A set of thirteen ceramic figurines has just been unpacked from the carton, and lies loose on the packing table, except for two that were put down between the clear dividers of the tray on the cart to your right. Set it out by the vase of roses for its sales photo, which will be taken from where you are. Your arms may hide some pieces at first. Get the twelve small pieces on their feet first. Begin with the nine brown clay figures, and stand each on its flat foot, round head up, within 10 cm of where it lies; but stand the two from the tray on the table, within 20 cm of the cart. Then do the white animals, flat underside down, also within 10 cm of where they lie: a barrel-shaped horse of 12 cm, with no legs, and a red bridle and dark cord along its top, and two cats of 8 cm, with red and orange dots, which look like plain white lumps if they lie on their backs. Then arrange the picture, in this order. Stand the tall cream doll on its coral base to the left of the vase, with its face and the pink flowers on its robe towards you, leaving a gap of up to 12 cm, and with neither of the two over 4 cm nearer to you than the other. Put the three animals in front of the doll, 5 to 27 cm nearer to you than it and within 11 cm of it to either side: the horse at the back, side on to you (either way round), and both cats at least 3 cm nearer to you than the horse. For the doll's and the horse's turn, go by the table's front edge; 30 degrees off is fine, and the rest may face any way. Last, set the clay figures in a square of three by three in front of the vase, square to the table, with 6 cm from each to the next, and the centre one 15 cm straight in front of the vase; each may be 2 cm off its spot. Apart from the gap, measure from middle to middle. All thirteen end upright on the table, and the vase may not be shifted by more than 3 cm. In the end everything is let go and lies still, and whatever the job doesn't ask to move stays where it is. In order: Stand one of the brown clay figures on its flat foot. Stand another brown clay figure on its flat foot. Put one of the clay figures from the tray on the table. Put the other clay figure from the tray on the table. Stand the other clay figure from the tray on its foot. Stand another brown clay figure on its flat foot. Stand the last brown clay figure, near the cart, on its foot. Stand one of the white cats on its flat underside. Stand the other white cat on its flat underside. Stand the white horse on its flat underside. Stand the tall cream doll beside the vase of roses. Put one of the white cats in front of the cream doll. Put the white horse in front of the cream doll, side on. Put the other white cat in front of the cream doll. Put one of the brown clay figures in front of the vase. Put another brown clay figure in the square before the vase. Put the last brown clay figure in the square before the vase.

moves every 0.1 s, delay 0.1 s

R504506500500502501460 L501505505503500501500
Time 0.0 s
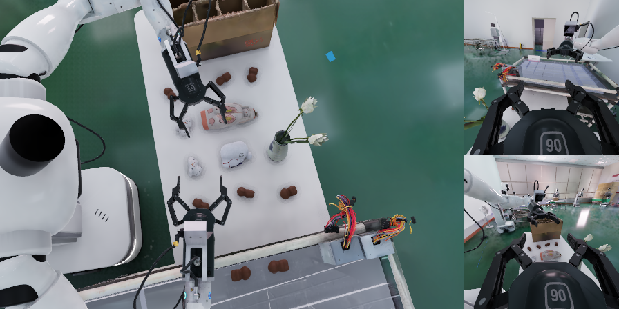C576 R482709295499508600600501501099e435710180 L487715318539514409409495460098e395700408

R509513501499503502460 L503511511505499502500
R514522501499505503466 L504518519508499503500
R518527501499507503486 L504523523511499504500
R519530501499508504500e490506499 L504523525512498504500
R519529501499507504500e491506500 L503524525511498503500
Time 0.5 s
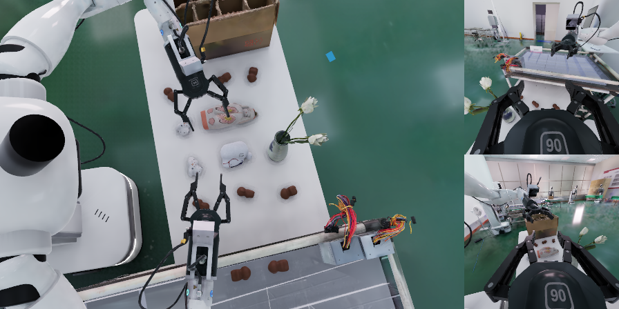C576 R489720295508510599599506491056e432713180 L489724327540530413410496457098e397695410

R518530501499507504500 L502524526511498503500
R519530501499508503500 L501523526511498503500e500483506
R518531502499508504500 L500522527510498503500
R518529502499508504500 L500522528510497503500
R518529502499508503500 L497521528510498503500
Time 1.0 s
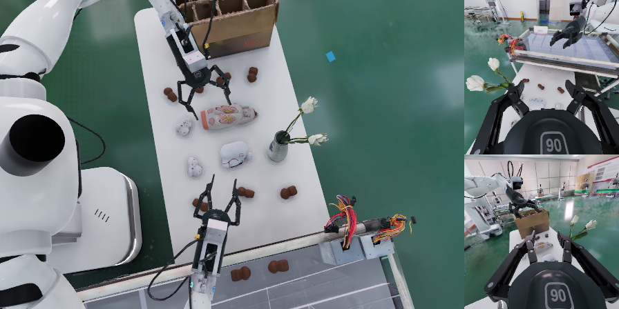C576 R499735296521513597597512478056e427717182 L489736341541547422412500453098e397688412

R517529502498508503500 L496520528510498502500
R517529503498509503500 L495520529509498502500
R517530503498509503500 L494519529509499502500
R517531502498509504500 L493518529509499502500
R517529502498508504500 L492517529509498502500e492486504
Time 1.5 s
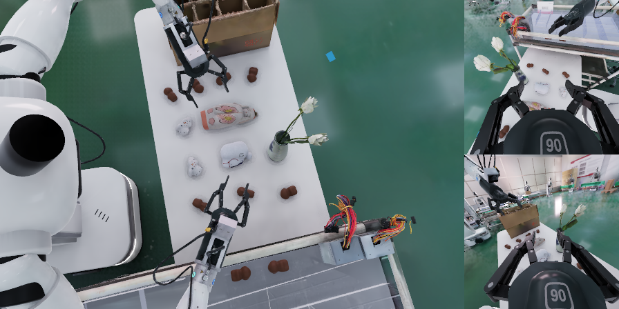C576 R508750296535518592591516462056e422722185 L487745355542561432413505451098e395684414

R516530503498508503500 L490517530508498502500e491486504
R516530503498509503500 L490514529508499502500
R515531504498509504500 L489513530507499502500
R516530504497509504500 L488513530507499502500
R516529504497509504500 L487513530507499502500
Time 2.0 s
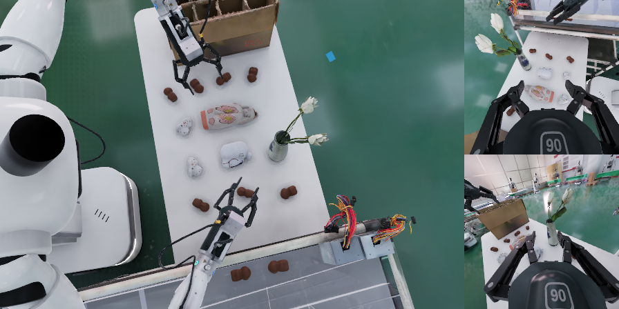C576 R517765297548525584583520447056e419727189 L482753370541571442414508450098e392680415

R516529503497509503500 L486512529507500502500
R516530503496509503500 L485511530506500502500
R516529503496509504500 L485510530506500502500
R517528503496508503500 L484509530506500502500
R518527501496508503500 L483508529506500502500e496490502
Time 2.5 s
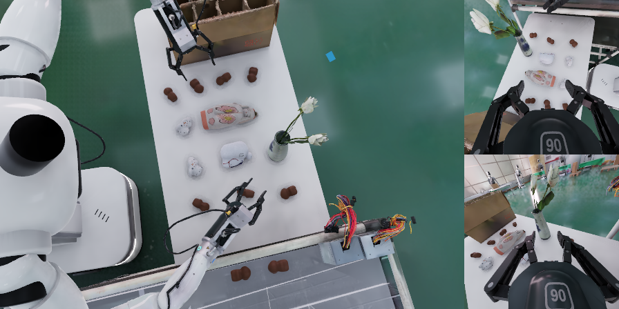C576 R525781298558534574572521434056e420730193 L475758385539578451413512451098e390677415

R518529501496508504500 L482507530505500503500e498489501
R519528500495508503500 L483506530505500503500
R520527499495507504500 L484505525504500503500
R521525497494506503500 L485504521504501503500
R525524493493507503500 L491502512
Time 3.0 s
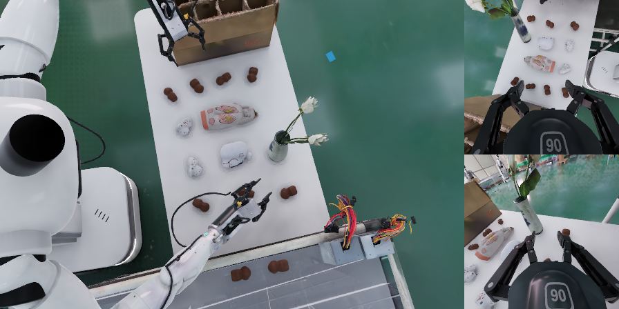C576 R532797299563544563561522424056e433726197 L466761399535584457413512453098e390674416

R525524493494508506500e549477515 L497500503
R527524493495508507500
R522523499495506508500
R512514503497503505500
R513509502498503504500 Le500493500
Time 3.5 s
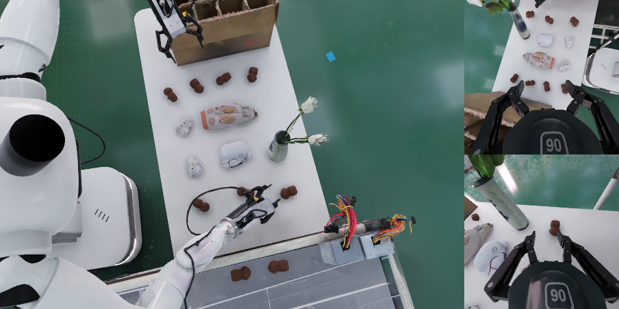C576 R542810297564557552550520416056e453716204 L466761400534584458412512453098e390673416

R511515498496504505500 Le500492501
R512512500496503505500
R510508503497502504500
R508507502498502503500
R505506502498502502500
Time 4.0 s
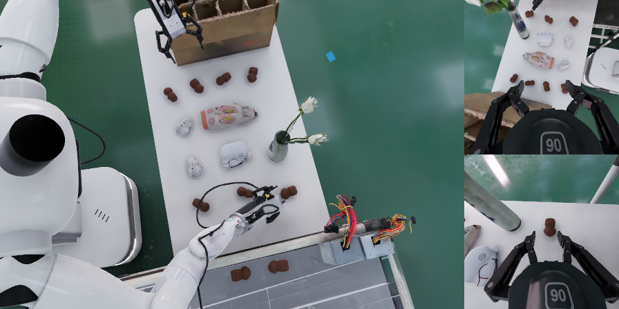C576 R546817295561566545544519412056e461711213 L465761400533584458412511454098e390672416

R505506501498501502500
R505505501498501502500
R505504500498502502500
R504505502498501502500
R504503501
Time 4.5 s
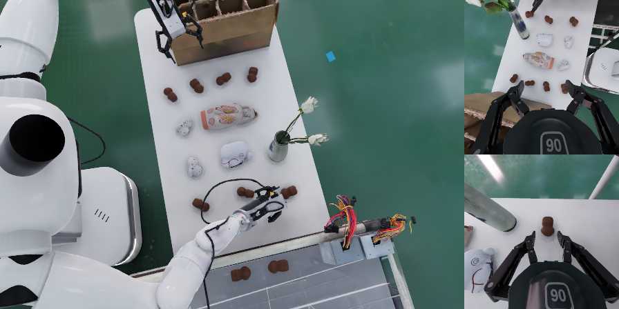C576 R548820295559570540540517410056e465709218 L465761400534584458412512453098e390671416

R502501502 Le500494500
Le500494500
hold
hold
hold
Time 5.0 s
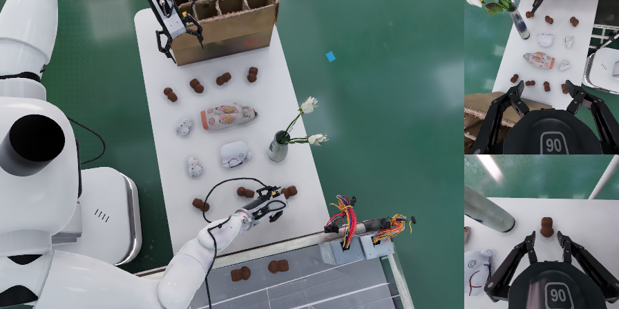C576 R549820295559570540541517410056e466708220 L466761400534584458412512453098e390670416

hold
hold
hold
hold
R507502501
